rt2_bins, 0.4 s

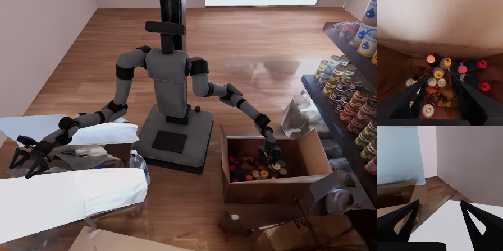R 688 -400 604, 96 -24 -10, -25 -97 0, 89. L 228 597 306, 52 14 -84, 27 -96 1, 57. Base. Camera 982 322 1347, -66 -15 -74, -22 97 0

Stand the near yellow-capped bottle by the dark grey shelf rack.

0 128 128 123 128 128 128 2 129 127 123 127 128 127 95 128 128 128
